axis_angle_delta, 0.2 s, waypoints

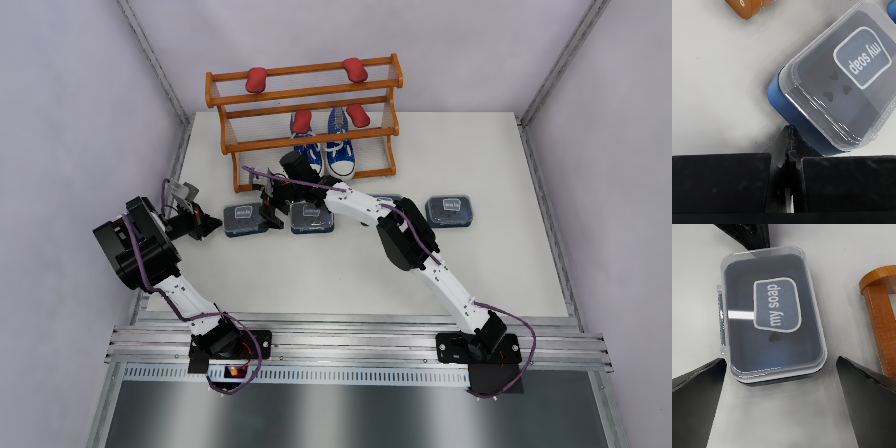R 361 258 50, -4 90 -43, 100 4 -1, 94. L 336 388 24, 66 -62 -42, -53 -78 33, 0. Camera -163 29 960, 47 2 -88, 2 -100 -1

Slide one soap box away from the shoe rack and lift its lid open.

right position: -0.2 0.2 -0.6; rotation: -0.32 0.29 0.90 2.8
left position: 0.0 0.0 0.1; rotation: 0.46 0.38 -0.81 0.3
